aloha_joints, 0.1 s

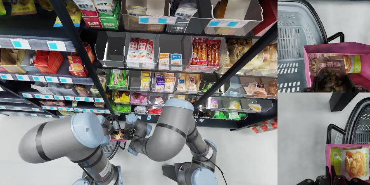R joints -30 -130 -122 -14 102 -113, 322 97 549, -15 17 -97, 13 98 15, 5. L joints -77 -115 -146 -17 81 21, 335 209 576, -10 -18 -98, -12 -97 19, 48. Camera 114 27 1622, 51 -5 -86, -7 -100 1
[-1.349, -2.006, -2.549, -0.292, 1.422, 0.360, 0.55, -0.528, -2.276, -2.123, -0.241, 1.788, -1.969, 0.05]

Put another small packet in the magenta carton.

[-1.353, -2.018, -2.546, -0.280, 1.429, 0.355, 0.72, -0.528, -2.276, -2.123, -0.241, 1.788, -1.969, 0.00]
